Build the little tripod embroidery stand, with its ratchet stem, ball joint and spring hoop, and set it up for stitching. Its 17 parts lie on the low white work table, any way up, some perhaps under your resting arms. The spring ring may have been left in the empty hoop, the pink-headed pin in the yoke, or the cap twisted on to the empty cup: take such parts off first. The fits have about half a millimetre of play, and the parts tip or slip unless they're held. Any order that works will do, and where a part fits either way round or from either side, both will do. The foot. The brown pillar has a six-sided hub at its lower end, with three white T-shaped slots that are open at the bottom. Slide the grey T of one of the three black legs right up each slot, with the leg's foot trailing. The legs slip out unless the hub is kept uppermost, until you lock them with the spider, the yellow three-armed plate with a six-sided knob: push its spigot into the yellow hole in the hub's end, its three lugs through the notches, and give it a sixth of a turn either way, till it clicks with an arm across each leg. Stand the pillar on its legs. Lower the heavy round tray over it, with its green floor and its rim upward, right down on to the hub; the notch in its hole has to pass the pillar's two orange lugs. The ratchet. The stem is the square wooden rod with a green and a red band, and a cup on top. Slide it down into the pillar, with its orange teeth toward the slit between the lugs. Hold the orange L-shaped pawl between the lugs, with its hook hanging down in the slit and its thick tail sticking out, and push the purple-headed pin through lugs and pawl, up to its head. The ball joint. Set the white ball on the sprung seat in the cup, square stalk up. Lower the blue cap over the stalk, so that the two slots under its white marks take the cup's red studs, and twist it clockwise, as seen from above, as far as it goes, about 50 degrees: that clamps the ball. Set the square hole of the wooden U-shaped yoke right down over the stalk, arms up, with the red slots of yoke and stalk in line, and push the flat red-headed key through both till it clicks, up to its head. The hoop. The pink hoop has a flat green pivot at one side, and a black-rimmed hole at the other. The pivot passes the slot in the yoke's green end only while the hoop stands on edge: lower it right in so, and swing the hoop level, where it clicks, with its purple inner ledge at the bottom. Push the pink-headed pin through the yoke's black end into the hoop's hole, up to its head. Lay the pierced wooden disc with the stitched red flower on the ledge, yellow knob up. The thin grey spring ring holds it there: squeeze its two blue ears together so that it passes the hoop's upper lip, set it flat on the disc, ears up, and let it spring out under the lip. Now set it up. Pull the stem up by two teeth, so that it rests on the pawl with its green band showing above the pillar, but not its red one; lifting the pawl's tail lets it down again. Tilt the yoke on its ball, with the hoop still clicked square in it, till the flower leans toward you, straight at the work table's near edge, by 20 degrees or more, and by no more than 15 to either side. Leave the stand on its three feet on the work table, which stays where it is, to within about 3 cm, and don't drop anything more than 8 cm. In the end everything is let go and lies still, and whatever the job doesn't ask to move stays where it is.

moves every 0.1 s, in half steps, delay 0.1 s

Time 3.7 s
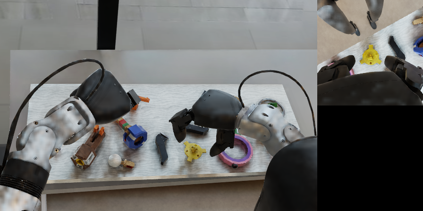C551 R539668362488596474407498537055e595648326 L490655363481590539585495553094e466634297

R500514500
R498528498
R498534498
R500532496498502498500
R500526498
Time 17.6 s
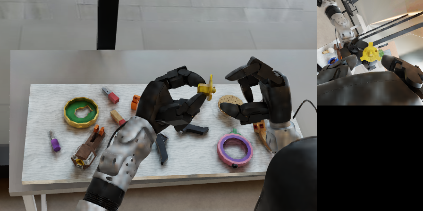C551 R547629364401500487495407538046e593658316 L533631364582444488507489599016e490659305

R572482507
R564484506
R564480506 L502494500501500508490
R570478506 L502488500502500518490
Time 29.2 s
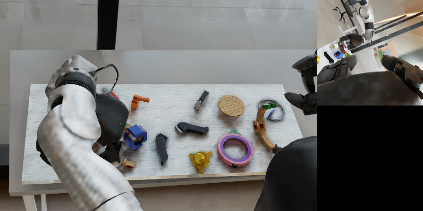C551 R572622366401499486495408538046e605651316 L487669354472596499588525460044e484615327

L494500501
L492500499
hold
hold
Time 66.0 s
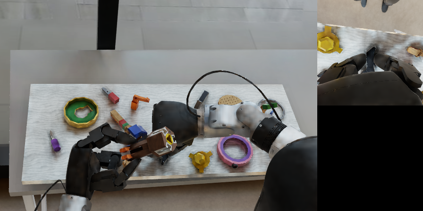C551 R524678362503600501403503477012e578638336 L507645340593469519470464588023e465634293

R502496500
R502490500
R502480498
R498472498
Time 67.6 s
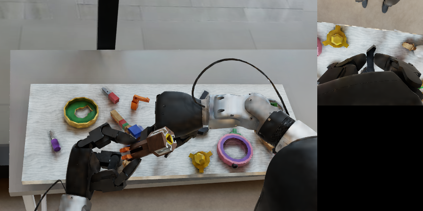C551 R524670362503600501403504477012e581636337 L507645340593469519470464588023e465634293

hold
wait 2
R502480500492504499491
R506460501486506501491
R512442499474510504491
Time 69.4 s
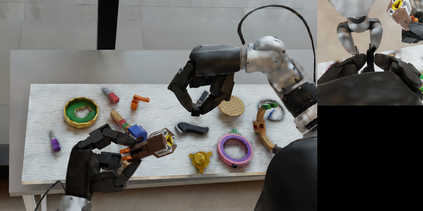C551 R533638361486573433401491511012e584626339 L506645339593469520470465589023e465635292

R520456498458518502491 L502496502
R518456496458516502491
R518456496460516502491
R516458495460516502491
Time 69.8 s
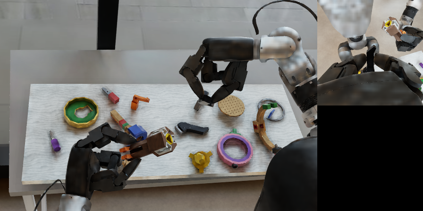C551 R536630361477554419403494523012e586624339 L506644340593469519470464588023e465635292

R516458497460516502491
R516460497458516502491
R516460497458516502491
R516462497458516502491
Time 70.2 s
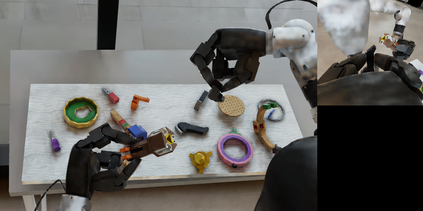C551 R539623361467532411406499534012e588622339 L507645340593469519470464588023e465635292

R514464495457516504491
R514466497458516502491 L507488507
R514466497460514502491 L515478511500500496490
R512470499458516502491 L538476528501502492490
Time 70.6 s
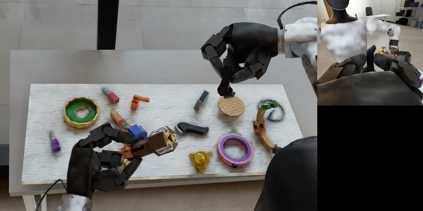C551 R541617361458508410410506543012e590620339 L508643341593468519469465588023e466636293

R512470499458516502491 L555482539501504488490
R508476499462514503491 L566496546501506486490
R506482501464514501491 L566506546499504488490
R504488500472512501491 L552508541499502492490
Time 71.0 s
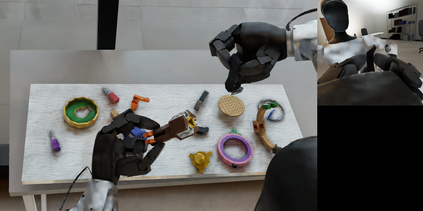C551 R543612361450487414414515548012e592619338 L519641348590458516469468590023e469641299

R498502502480508500491 L545510538501502494490
R494512501488504501491 L537508534501500494490e536536523
R492516503490504499491 L533508531503500494490e534532519
R494514503492504499491 L526504526503500494490
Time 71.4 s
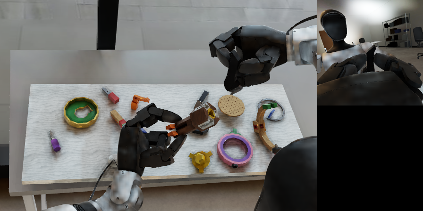C551 R542613362447478418416519550012e592620338 L527643353588454515469470590023e476648304

R496512502494502499491 L518504520
R498510502 L515500515
R500506500 L515498513502502498490
R502506500 L517498512
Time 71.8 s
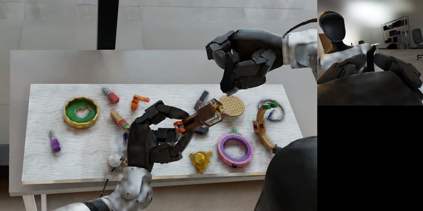C551 R541614362446476419416519550012e592621338 L530645356587452515469471590023e479651306

R502506500 L515498511502502496490
R502504500 L515498511
L513496513
L509494509
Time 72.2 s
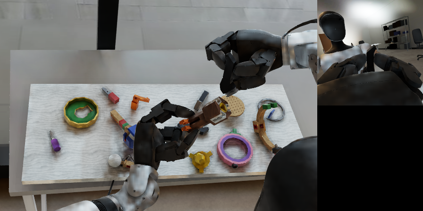C551 R541614362446476419416520550012e592621338 L533645358586451514469472591023e482652307

L506494505
L504494502
L502494502
L502492502
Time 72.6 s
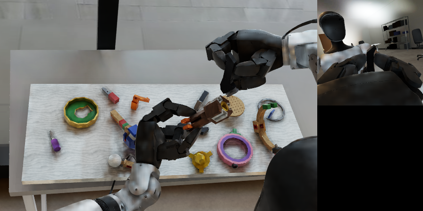C551 R541614362446476419416520550012e592621338 L533645358586451514469471591023e483652308

L502494500
L502496500
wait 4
R502502504500498500491
R501504506500494500491
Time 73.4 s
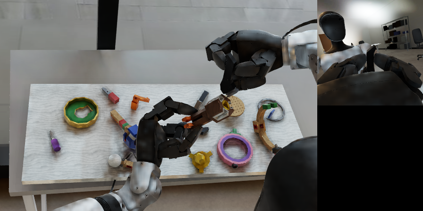C551 R541614362447475419415520549012e592621338 L533645358586451513469471590023e483652308

R501506510500494500491
R501504508502492500491
R497508506
R494510503
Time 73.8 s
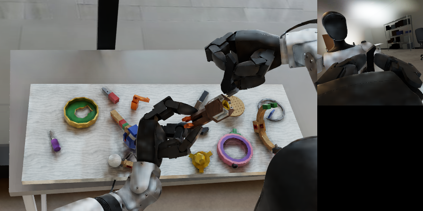C551 R542616363449475417414521547012e590621339 L533645358586451514469471590023e483652308

R492508501
R492508501
R492510501
R494508501
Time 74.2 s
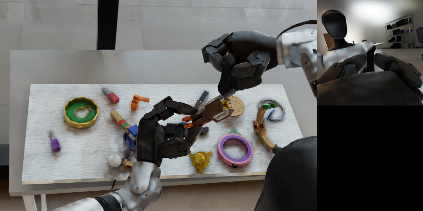C551 R541617363450476417414520546012e589621339 L533645358586451514469471590023e483652308

R496504502
hold
hold
hold
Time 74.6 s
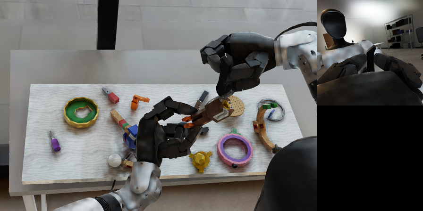C551 R540618364450476417414520546012e588621339 L533645358586451514469471590023e483652308

hold
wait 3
R500496500
R500496498
R498498500
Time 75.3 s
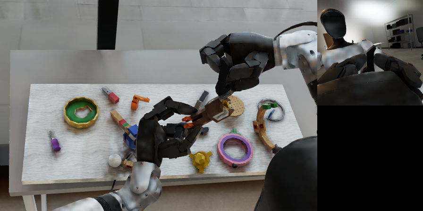C551 R540618364450476417414520546012e588621339 L533645358586451514469471590023e483652308

R498502500
R498504502
R498506500
R496508502
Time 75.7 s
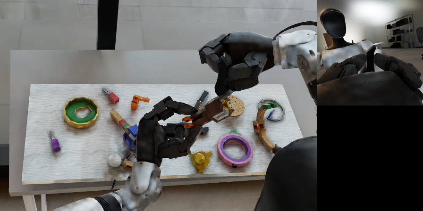C551 R540618364450476417414520546012e588621339 L533645358586451514469471590023e483652308

R496510502
R498508502
R500506500
R500506500
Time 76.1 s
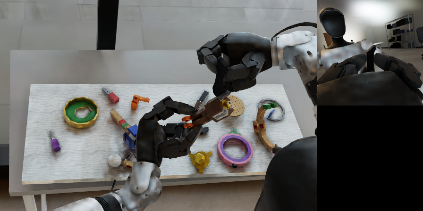C551 R539618364450476417413520546012e588622339 L533645358586451514469471590023e483652308

R500506500
hold
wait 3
R496506502
R492510501
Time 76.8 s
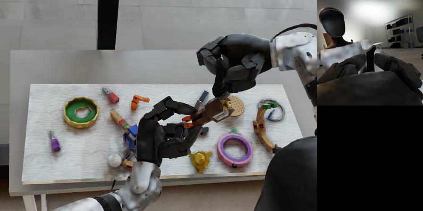C551 R539619364450476417414520546012e587622339 L533645358586451514469471590023e483652308

R494510501
R494510501
R492510501
R494510501
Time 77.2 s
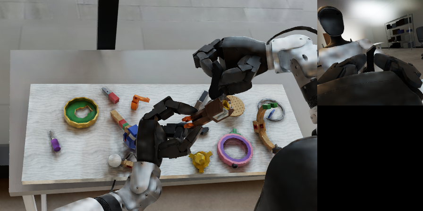C551 R537621364450476417414520546012e587623339 L533645358586451514469471590023e483652308

R494508501
R494508501
R496506502
R498504502
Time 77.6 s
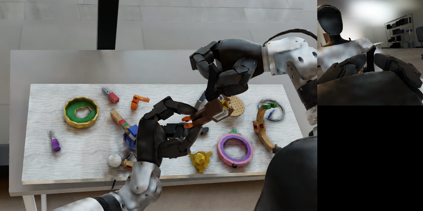C551 R537623364450476417414520546012e586624339 L533645358586451514469471590023e483652308

hold
hold
hold
R500500500500500500524
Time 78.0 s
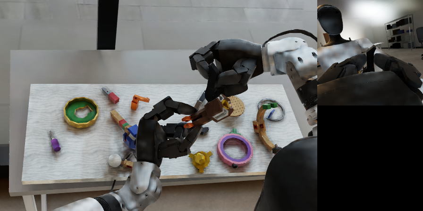C551 R537623364450476417413520546012e586624339 L533645358586451514469471590023e483652308

R500500500500500500524
R505508507500500500518
R513516513500500500513
R518528518500500500510
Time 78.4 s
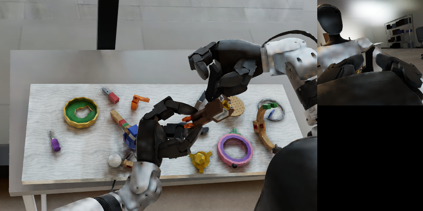C551 R537624365450475417413520546024e585624340 L533645358586451513469471590023e483652308

R522532522502500500508
R516520518502500500496 L482492498
R513510513 L466484497502500504490
R509502507 L448466497501500506490
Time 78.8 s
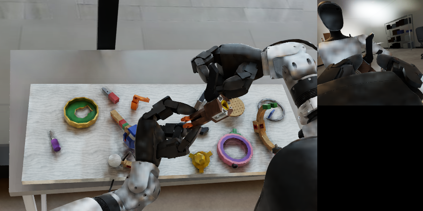C551 R540629368450475417414520546026e581623340 L531644358587452513470469590023e480650308

R506500503 L440454499501498508490
L444452499501500508490
L442454499503500510490
L434456500503500512490
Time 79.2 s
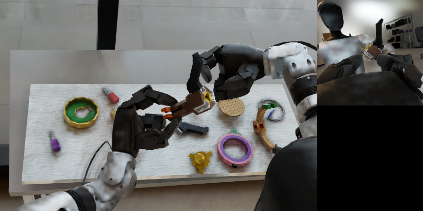C551 R540629369450475417414520547026e580622340 L521637357590459512473465590023e472641305

R500496500 L425456503505498514490
L451468504503498508490
L449486505503498510490
L445498505505498512490
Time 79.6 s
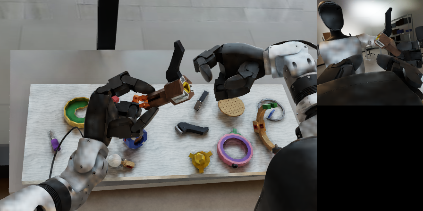C551 R540629369450476417414520546026e580622340 L512632357594466509477461589023e467633301

L433502508505494514490
L441500507505494512490
L453498506503494508490
L463504505503494506490
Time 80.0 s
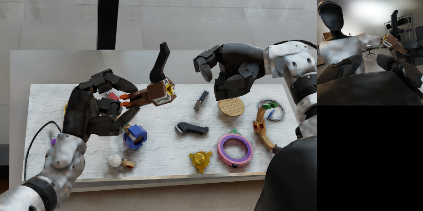C551 R540629369450476417414520546026e580622340 L503633357596474509480458589023e465631299

L470510503504494504490
L471510505504494504490
L475508506504494504490
L475508506502494502490
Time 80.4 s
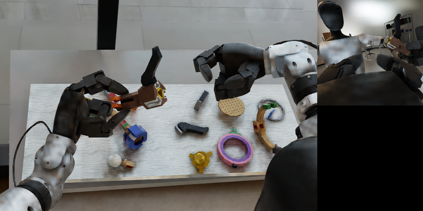C551 R540629369450476417414520546026e580622340 L501635357597477509482456588023e465631299

L476510504502494502490
L476508504
L480504504502494502490
L484500505
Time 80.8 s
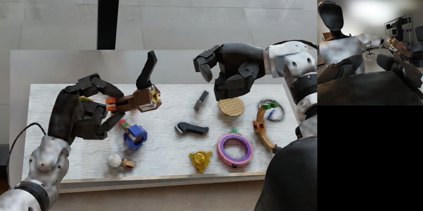C551 R540629369450476417414520546025e580622340 L499637357597478509482456588023e466632299

L488496505
L488496503
L488496503
L490496503
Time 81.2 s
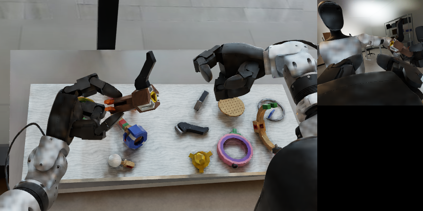C551 R540629369450476417414520546025e580622340 L498637357597478510482456588023e466632299

L492498503
L496500502
hold
hold
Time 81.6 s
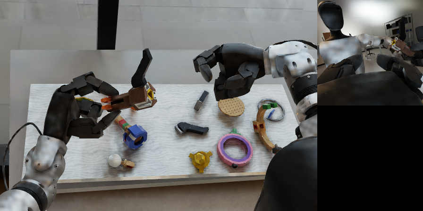C551 R540629369450476417414520546025e580622340 L497637358597478511480455587022e466632299

hold
Re502502500
R496500504500502500500e502500500
R491500507502506500500e500500500
R489500513504510498500e502502500
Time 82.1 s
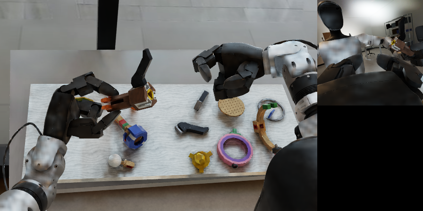C551 R539629369449476417414520547025e579622340 L497637358597478511480455587022e466632299

R485502515504514496500e504502500
R480504518504518496500e504500500
R474504520504518496500e500498500
R470504523504520496500e492496501
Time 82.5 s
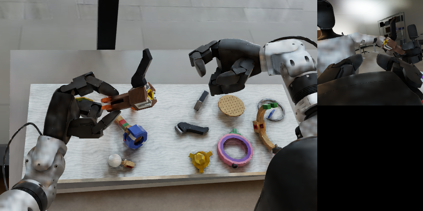C551 R536629372441481422420520556025e579622340 L497637358597478511480455587022e466632299

R467506527505522494500e492496501
R467508527505524492500e494496499
R467510527505526490500e498498500
R467512527503528490500e500498500
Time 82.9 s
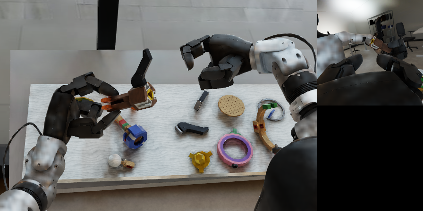C551 R530631377429488430430522567025e578621340 L497637358597478511480455587022e466632299

R465514527503528488500e498496500
R467518527503530484500e496496500
R470524525504530482500e496496500
R474530522504530480500e496498500
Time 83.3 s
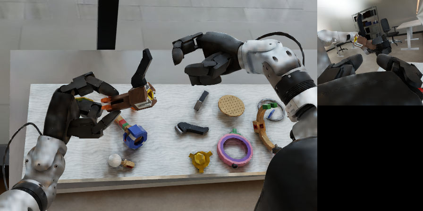C551 R525634381418497443445526579025e577621340 L497637358597478511480455587022e466632299

R476536518502530478500e496496500
R481540514502528474500e494496499
R489544513503528470500e494496499
R495550510503528468500e494498499
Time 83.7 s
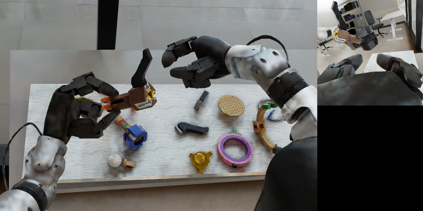C551 R521641384410513458463531588025e576620340 L497637358597478511480455587022e466632299

R499554506503528466500e494498499
R506556501503526462500e494496499
R514556497504524460500e492496499
R520556496506522458500e494496499
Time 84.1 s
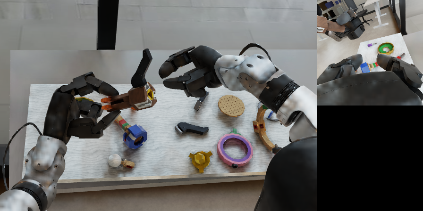C551 R521650384410535473485533593025e575619340 L497637358597478511480455587022e466632299

R527556492506520456500e492498499
R533554491508518455500e492498499
R539550490508516453500e494498499
R543546488508512453500e494498499
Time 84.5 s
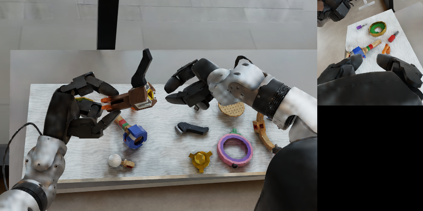C551 R526659382421559484503530595025e574619340 L497637358597478511480455587022e466632299

R547540488510510453500e496498500
R549534488510508455500e496498500
R549530488512508457500e496498500
R547524490512506457500e496498500
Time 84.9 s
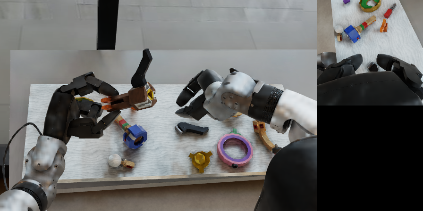C551 R533665380439579491514521597025e573618340 L497637358597478511480455587022e466632299

R545520490512504461500e496498500
R545514492509502463500e496500500
R541510494509502467500e498500500
R536508497509500471500e498500500
